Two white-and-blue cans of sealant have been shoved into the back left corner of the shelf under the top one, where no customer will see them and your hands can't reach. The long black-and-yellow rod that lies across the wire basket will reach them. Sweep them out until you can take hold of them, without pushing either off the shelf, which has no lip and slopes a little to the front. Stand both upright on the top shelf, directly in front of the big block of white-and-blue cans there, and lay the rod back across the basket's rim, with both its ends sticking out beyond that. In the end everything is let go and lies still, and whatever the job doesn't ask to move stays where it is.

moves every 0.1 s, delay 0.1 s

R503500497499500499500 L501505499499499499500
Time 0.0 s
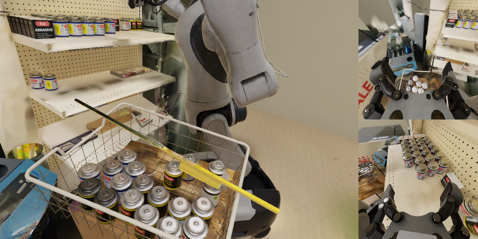C528 R421500630425528441438498578121e530524641 L454494389407527524526503597121e553545385

R507500493498499499500 L501510499497499498500
R514500486495498497500 L502521498495498497500
R519500481493498496500 L503529497493497497500
R523502478493498495500 L505534497493497496500
R525504477492497495500 L505534497493497496500e519512512
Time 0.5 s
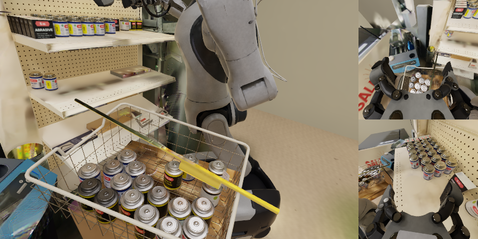C528 R428499622428526435435509576121e536525640 L455505388407534517522512597121e556549388

R526505477492497495500 L505534497493498497500e522511514
R526506478493497494500 L505536497493498496500
R527506478493497494500 L505536497494497497500
R526507479492498495500 L505535498494498498500
R526510480493498495500e529500488 L505536499495498499500e521515522
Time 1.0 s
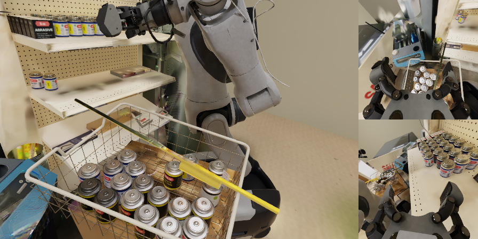C528 R441501611434522428433526569121e547528636 L458522386409540508519523595121e564557397

R526511480493498494500e529498487 L505536499496498499500e522513523
R526514480493498494500 L507538499496498498500
R526515480493497494500 L506536499496499499500
R525516482494497494500 L507535500497499499494
R525516483494498494500 L507535500498498499494
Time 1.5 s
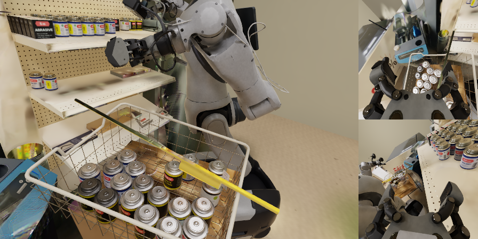C528 R455507600441519422432541561121e560529629 L461540385409541502516531594119e571565410

R525518483494498494500e528498480 L508535500498499500489
R525519483494498494500e528496479 L509534501498499500492
R523522484495499494500 L511534501499498499485e515507531
R523523485495498494500 L512533503499499498489e518502529
R523524485495498495500 L516535503498499496483
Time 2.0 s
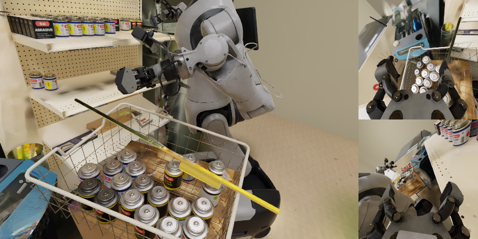C528 R467517592446517418435553554121e572529620 L466557385410543498515536592099e576572425

R521524486496499495500e521496477 L516532503499499497488
R520525486496499495500e520493478 L517530503498500497482e518495525
R520527487496499494500 L519530503498500496488e522490522
R518528487496499494500 L523532504497501494485
R517528488497499495500 L523529505496501494490
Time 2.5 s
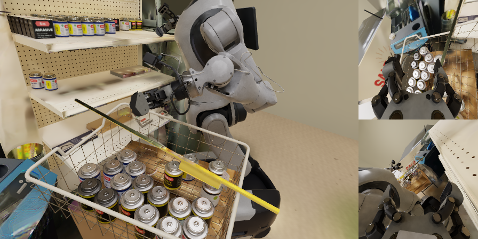C528 R477530585449516415439562549121e581529609 L475572386413548496517540590075e584569438

R515529488498499496500 L524527504495502494488e532472512
R514529489498499496500 L525527505494504493493e533468510
R513530489498500496500 L527530504492505493494
R511531490498500496500 L527529504491505494500
R508529490499500497500 L525527503491505495500e522471510
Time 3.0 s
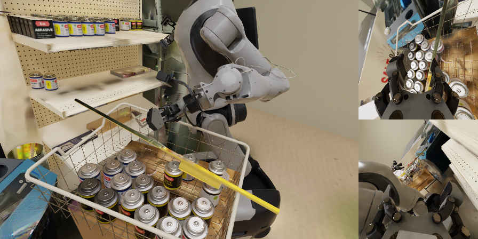C528 R484545580451518414443568546121e585531601 L487585387417556494528551582061e596559445

R506526491499500498500e504500491 L521523503492505495500e524463500
R504518493499501498500e503498494 L518520504494505495500
R504516495499501498494 L512514503495504497500
R502514496500500499494 L509511502496502498500e513473492
R501512496 L508509501497502498500e512471489
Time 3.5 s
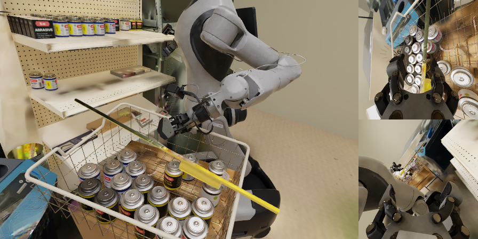C528 R486556577452519415445569547116e587532598 L494592387419558491534559573061e603547446

R501509498500501499500 L508510504499503497500
R501507498 L506507501498502499500
R500505498 L504505501
R500505498e500496502 L504505501499501499500e504487494
R500505498e500496502 L503504500e504487493
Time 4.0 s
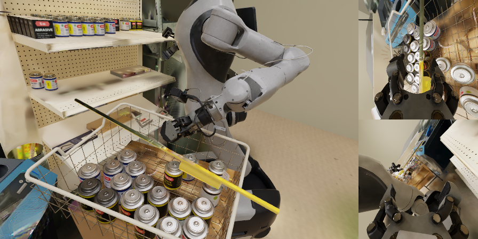C528 R486559576451520415446570547116e587534596 L496594388420559492538561569061e606540444

R501506498 L504505501499501499500
R500506499 L503504501
R500503500 L502503501
L502502500
hold
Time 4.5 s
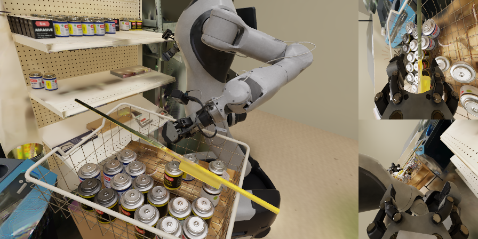C528 R486561575451520415446570547116e587534596 L497596388420560492539562568061e607538442

hold
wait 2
L496504500
L491508500500500499500
L482513500
L479515500
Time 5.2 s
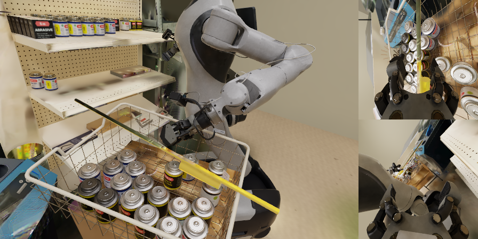C528 R486561575451520415446570547116e587534596 L494599388421561492540561569061e605540441

L483511501
L486509500
L487509499
L487508499
L489506499
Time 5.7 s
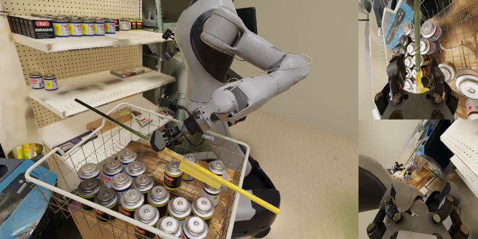C528 R486561575451520415446570547116e587534596 L487605388421561492540561569061e602547436

L491504499
L494503499
L495503499
L495503499
L495503499
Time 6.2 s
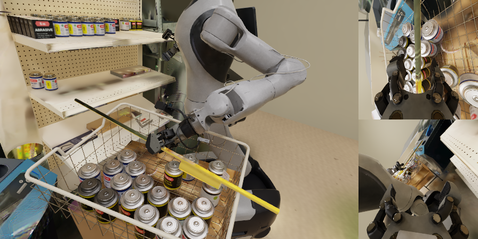C528 R486561575451520415446570547116e587534596 L485607388421560492540561569061e600549434

L495503499
L495503499
L496501500499500500460
L498500500499500500460
L498499500500501500460e500497496
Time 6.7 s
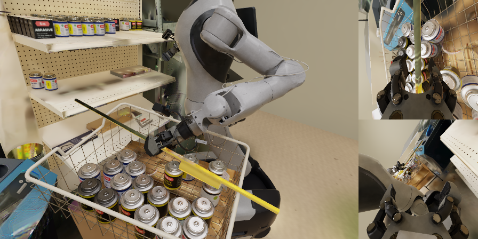C528 R486561575451520415446570547116e587534596 L483608387421561492540561568030e599550433

L499499500500501500470
L500500500500500500483
L501501500500500499491
L500501500500500500491
L500501500500500500491
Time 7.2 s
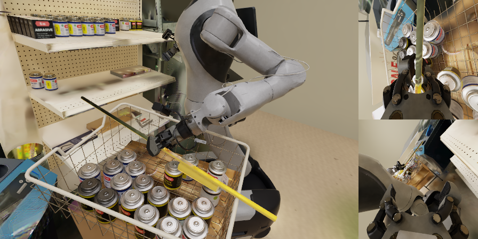C528 R486561575451520415446570547116e587535596 L483607387420560492540562568010e599550432

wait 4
R499505499501501499500 L500498500
R498509498 L499494500500500499491
R495517496502501500500 L497486499499500498491
R492523495503502500500 L494478497497500498491
R489526494503504500493 L485470498496501499491
R486527494503504501493 L478466501496501500491e494498480
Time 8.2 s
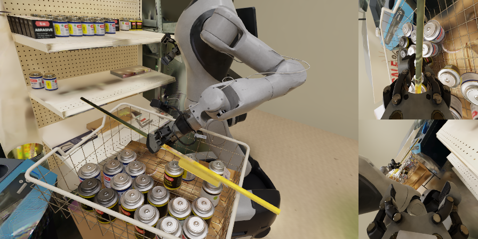C528 R484571574449526418449568553113e586541593 L482602387424565491543560567010e598550429

R483526494503504502493e493526490 L470467504495502501491e491498474
R481525495504504502500e492526489 L468474507495503501491
R479523495505505502500 L464479510495503502491
R475521495505505504500 L463482512495503502491
R473518496505505505495 L462483513496503503491e477503468
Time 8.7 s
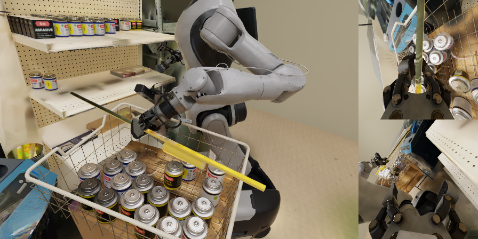C528 R474585571442532425452561563106e581555586 L467592389425565487545565561010e591553418

R471517497505506505495 L462483513497503503491e475501466
R469515498506506506494 L464487515496504501491
R468512498506506507500 L463486515496503501491
R467509499506506508500 L463487516497503501491
R467508499506506508500 L463488516498503501491
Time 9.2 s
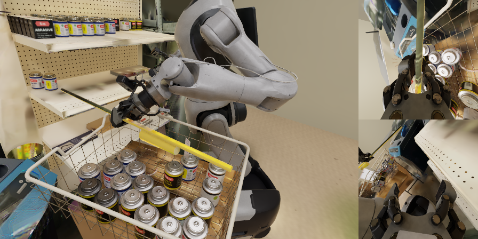C528 R460594571432534436453547575099e572570576 L450587395424563486547569554010e576555404

R466506501506506508500e479520486 L464490517498503501491
R465504502506506509500e480517490 L465490518498503500491
R466504503507504509495 L465491520498503500491
R466503504508504510495 L465491519498502500491
R466501508508505512500 L465493520499502499491
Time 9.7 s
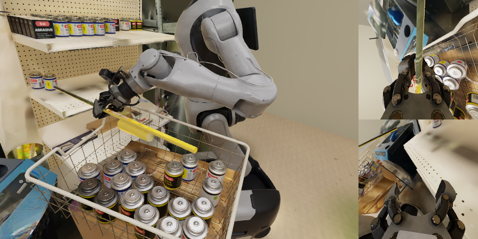C528 R443598573421532447455528584095e562580568 L433585403425565486551570550010e556557394

R467500509507504512500e481511500 L464493520500503499491e455502492
R469500513507504512500e486508511 L465494520500503499491e456505498
R473502514509502511500 L465496519
R478501513507501510500 L465498521501502499491
R482499514506501509500e491505514 L466500521501502498491
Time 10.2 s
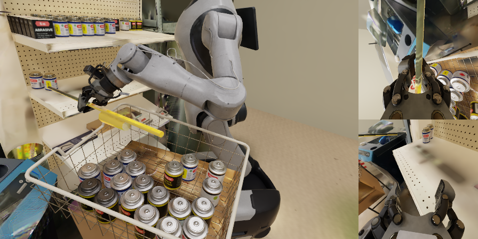C528 R429599578413521455455507589095e553585567 L417586412428568487556568548010e535561394

R489500511504501506500e501500523 L466500520501501498491
R495502506504499503500 L466502520502501498491
R498502503 L467502519502501498491
R499501502e508495520 L471502517502501498491
R499500501e511493525 L478500513
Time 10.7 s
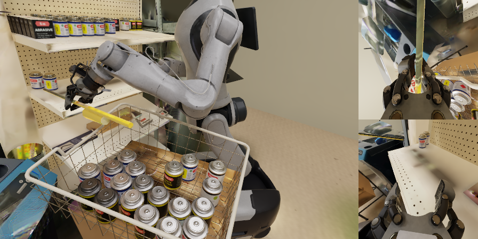C528 R425598582411516457456500590095e551585573 L402590421432573490561563548010e518565402

R501503499 L482499510501501499491
L484500509
Re508492520 L486499509501500499491
Re511489528 L488499508e487494502
R502502498 L490497507e490493499
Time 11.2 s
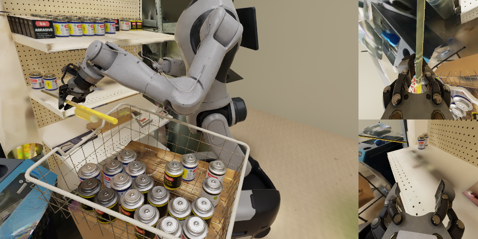C528 R425598582412517456456500590094e554583581 L395591424435575490563561548010e509564406

L493497505
Re507491521 L493497504501501500491
Re508489525 L493497505
R501501499 L493497505
L493498506
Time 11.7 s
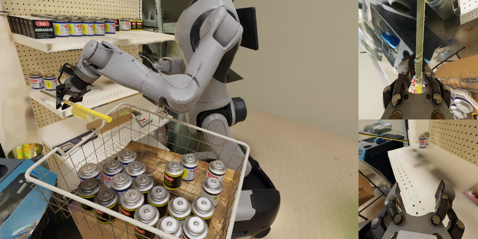C528 R425599582412517456455499589094e557580588 L393592425436576491564560548010e506563406

L494497505
Re504493514 L496496504
Re504494512 L497495503
L498496502
L498496502
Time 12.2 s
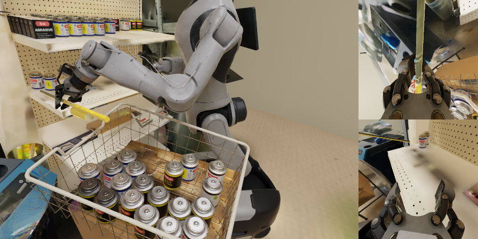C528 R425599582412517456455500589094e557579591 L392592426436576491564560548010e505563407

L498496502
L498496502
L498496502
L499497501
L499498501
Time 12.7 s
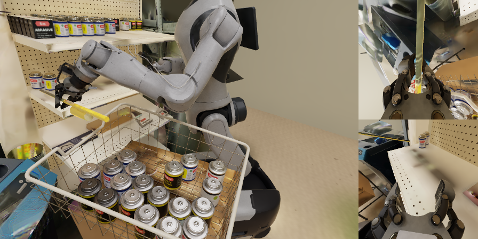C528 R425599582412517456455500589094e557579591 L392592427435575492564560548010e505563407

hold
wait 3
L497501502
L493503505501498500491
L486506512501497501491
L481509517501496501491
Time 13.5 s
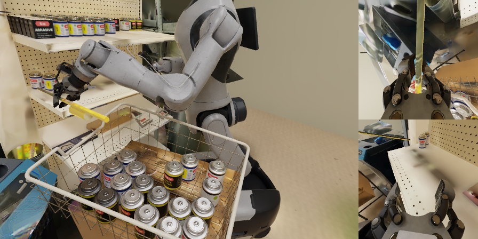C528 R425598582412517456455500589094e557579591 L388592428434575490561561550010e502563410

L477510523501497501491
L475510524501498501491
L475510525
L476510525
L476509525500500500491
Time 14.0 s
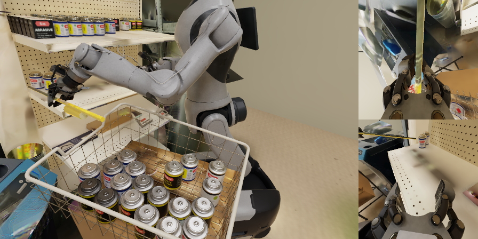C528 R425598582412517456455500589094e557579591 L376596440433574489558561554010e492562421

L476509525501500501491
L475509525
L476510524
L477509524500501500491
L478509523500502501491
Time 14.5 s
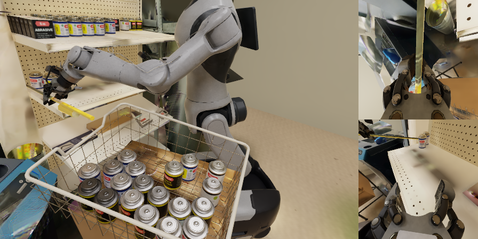C528 R425598582412517456455500589094e557579591 L363601452432573491557561555010e482556433

L482507519500506501491
L487506516500509500491
L492504510499512499491
L496503512499515499491
L498501512499514500491
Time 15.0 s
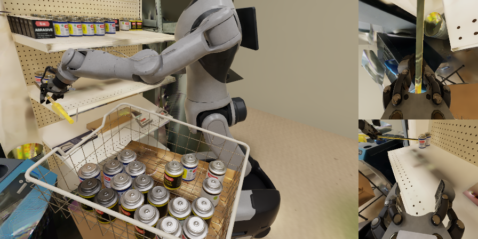C528 R425598582412517456455500589094e557579591 L357603461431572504566561544010e477551438

L499502510499513500491
L502502510499512500491
L504502510500510500491
L506502509500510500491
L508503508499510499491
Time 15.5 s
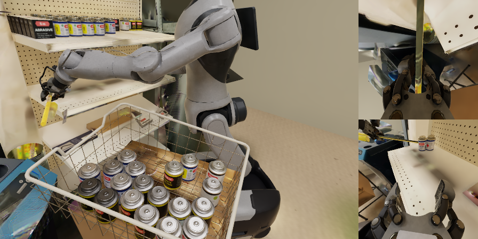C528 R425598582412517456455500589094e557579591 L357603466432572518573561531010e476549436

L509503508499509499491
L509503508499509500491
L511504507500510500491
L513505508500510499491
L513505508499509499491
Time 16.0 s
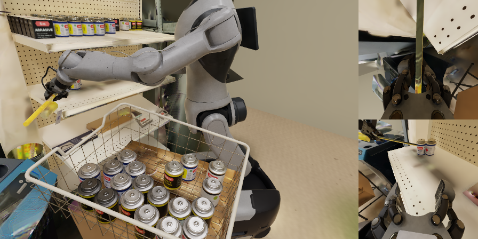C528 R425598582412517456455500589094e557579591 L361603470436572528577561518010e478549431

L512504507499509500491
L513505505500509500491
L514506504500509499491
L514506493499504499491e506497482
L513505484e509499478
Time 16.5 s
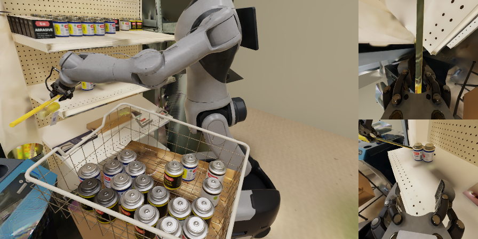C528 R425598582412517456455500589094e557579591 L367604472440571537579561508010e480550425

L510504472498496500491
L509504471500494499491
L507504478500495499491
L505502482
L505502485
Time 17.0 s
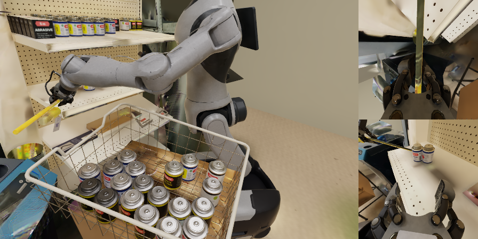C528 R425598582412517456455500589094e557578591 L371605460438572532578561512010e485550417

L505502484
L504503488e503494489
L505502493500505500491e500489489
L506502495500510500491
L506503495499510500491
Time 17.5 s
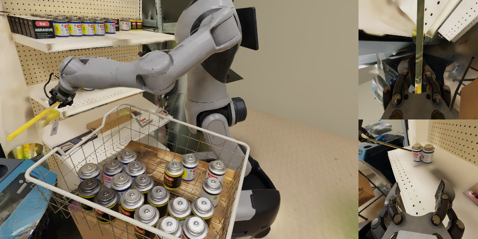C528 R425598582412517456455500589094e557578591 L373605456440571537578562508010e486548413

L506505499499509499491
L505504502499507499491
L505503502499506499491
L505503502500507500491
L505504501500506500491
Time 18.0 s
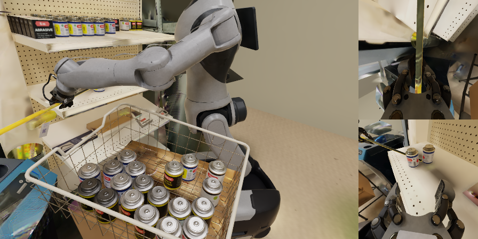C528 R425598582412517456455500589094e557578591 L375605457446571545579562497010e485544411

L503504498499503499491
L501502498e498493498
L501502499e498494498
L501502498
L501502497
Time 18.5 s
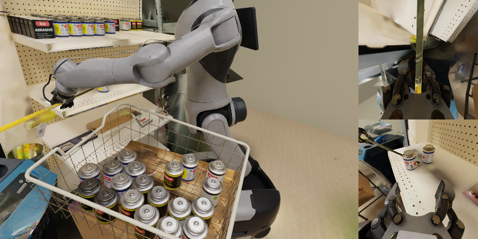C528 R425598582412517456455500589094e557578591 L375606457448572546579561494010e484543411

L501502498
L501502499
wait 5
L501498497
L501496494
L501492487499499500491
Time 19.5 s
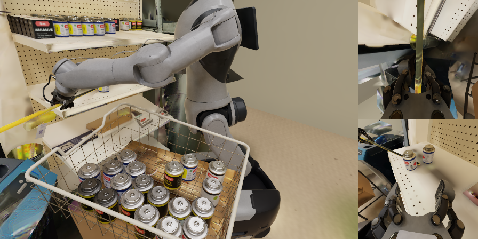C528 R425598582412517456455500589094e557578592 L376606455448572545579561494010e485542410

L500488482
Re502496508 L500483475499498501491
Re502495509 L501481471499497502491
R501502499 L506480470500495502491
L511480472500494502491
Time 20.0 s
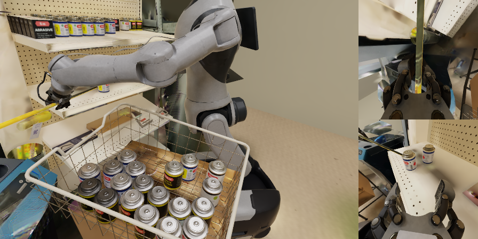C528 R425599582412517456455499589094e558578593 L378600443445573542579561497010e490539402

L517483475500493502491e526491472
L522485478500492502491e529491472
L526488480500492502491
L528488482501491503491
Re502496506 L529488483501491503491
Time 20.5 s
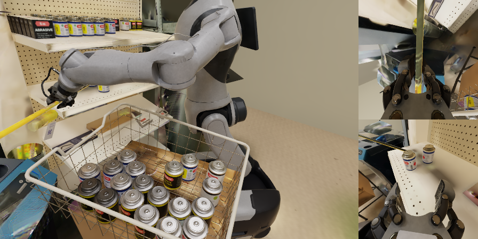C528 R425599582412517456455500589094e558577594 L389593431437570532576564509010e504536390

Re502496506 L530489484501491503491
L530489485501490503491
L530490485500490502491
L530489485500491502491
L529489484501491503491
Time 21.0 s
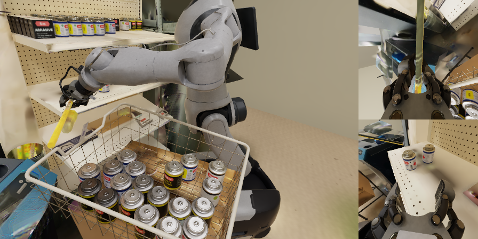C528 R425599582412517456455500589094e558577595 L404588423429567521570568523010e522531382

L530489483501491503491
L531491484500491502491
L530492484500491502491
L530493484501491502491
L531496482501491502491
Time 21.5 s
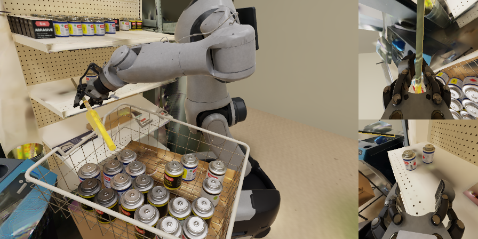C528 R425599582412517456455500589094e558577595 L418583414423563509561570536010e537521378

L532499482501491501491
L532501483501492501491
L531502483501492501491
L531504482501492501491
L531505482501492501491
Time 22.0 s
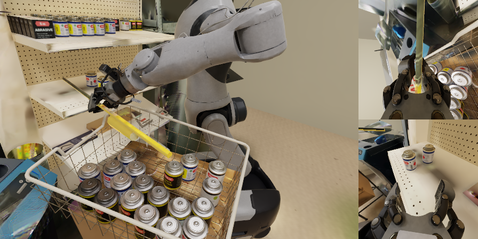C528 R425599582412517456455500589094e558577595 L434582404420560498552572547010e550508379

L532506483502493500491
L532506484502493500491e512469508
R498500497500501500500 L532505484502493501491e510468509
R497501494500502501500 L533507486503495500491
R493502487500503501500 L534507487504495499491
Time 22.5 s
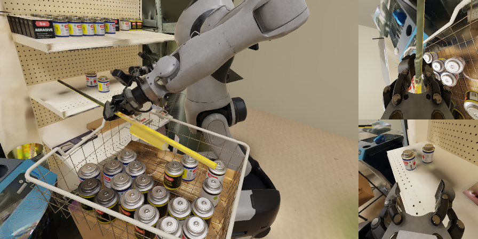C528 R425599581411517457457499590094e557578593 L449585396419558491544570556010e557495383

R489503482499505501500 L535506487503494499491
R484503475499506502500 L535505489504495499491
R482504471499507502500 L535506491505495498491
R481504468499507502500 L534506490504495499491
R482504469499507502500e489511478 L534508492504496499491
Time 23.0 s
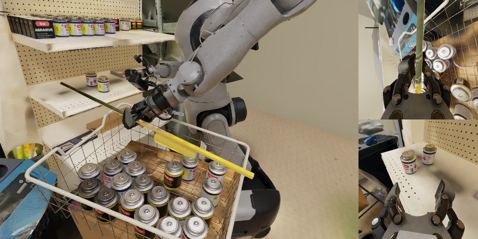C528 R417602570406515469468497595094e555582585 L466587391421560488539565565010e562485389

R489502480499504502500 L522507495502498499491
R490502482499504501500 L517507496502498499491e497493502
R489504484500505501500 L517508497
R489503480499504501500 L520510494502498499491
R493502488 L513507496
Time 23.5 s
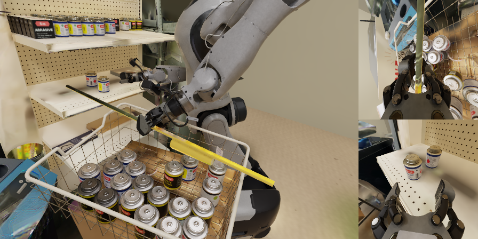C528 R412605561404513477476497597094e551585577 L477591389422561488537562569010e563482391

R494501490499502501500 L508506497
R494501492500503501500 L507506498
R494501490 L507507498
R495500492500502500500 L505506498501500501491
R495500494 L504505499
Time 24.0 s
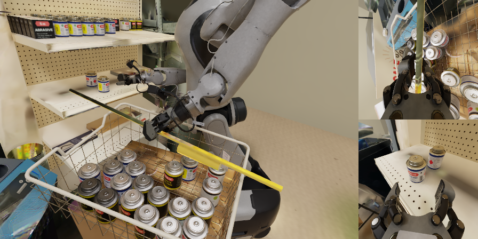C528 R409605557403513481480497598094e549586573 L480594388421561488536561570010e562482390

R496500495 L504504499
R497501496499501501500 L503503499
R497501495 L502504500
R497501494500501500500 L502504500
R497500497 L502503500
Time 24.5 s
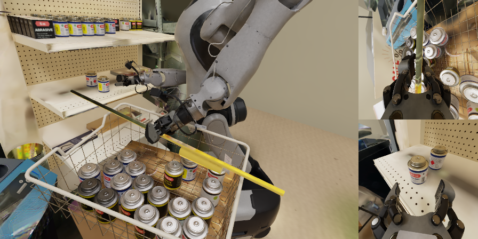C528 R408606554402512482482497598094e547587571 L482596387421561488536561571010e562483390

R499500498
hold
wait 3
R494500499 L500502500
R488501498 L500505500
R477502496 L501512499500501501491
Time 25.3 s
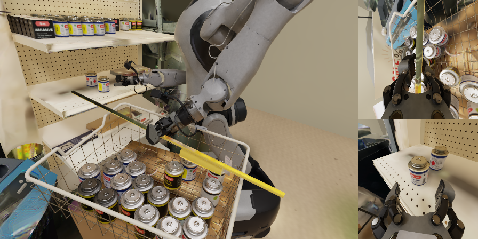C528 R405606554402512483482497598094e545588570 L482597387421560488536561570010e561485389

R473502495 L501516499
R479500497 L502512499
R483501498 L501509500
R484502498 L501509499
R484501498 L501509500
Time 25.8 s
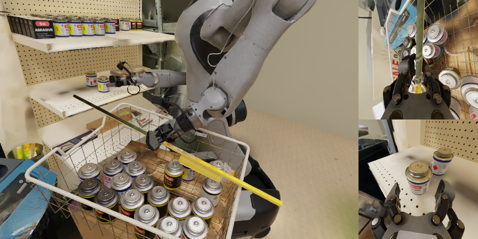C528 R395607552402512483482497598094e536590569 L482603387421560488536562570010e559490386

R487501498 L501507499501500501491
R489501499 L500505500
R493500499 L501504499
R495500499 L500502499
R495501499 L500502499
